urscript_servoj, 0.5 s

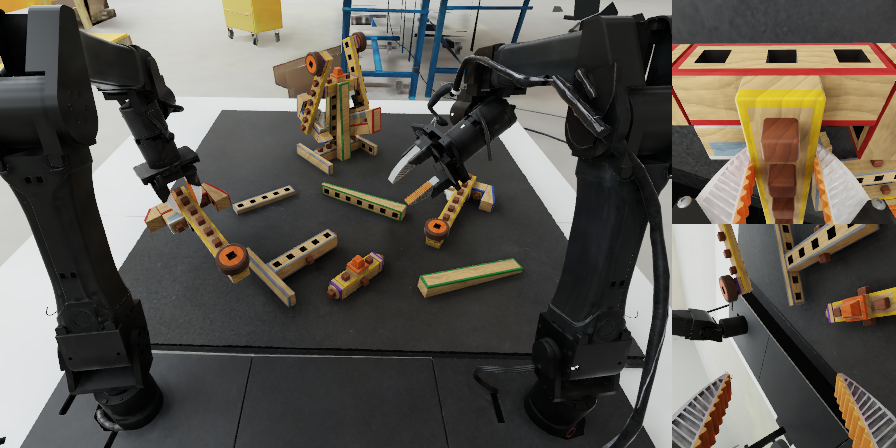R joints 13 110 90 -88 -52 -23, 287 -106 217, -29 76 -58, 23 -54 -81, 63. L joints 9 107 85 -69 9 -32, 341 302 140, -3 -16 -99, 63 -77 11, 31. Camera -218 11 557, 77 0 -64, 1 -100 1
servoj([0.2208, 1.9203, 1.5662, -1.5353, -0.9023, -0.4046]) # right
rq_move(77) # right
servoj([0.1550, 1.8708, 1.4780, -1.2108, 0.1587, -0.5523]) # left
rq_move(167) # left

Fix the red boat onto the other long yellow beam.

servoj([0.2203, 1.9292, 1.5635, -1.5204, -0.8304, -0.3973]) # right
servoj([0.1865, 1.9403, 1.3975, -1.0955, 0.0630, -0.5821]) # left
rq_move(199) # left
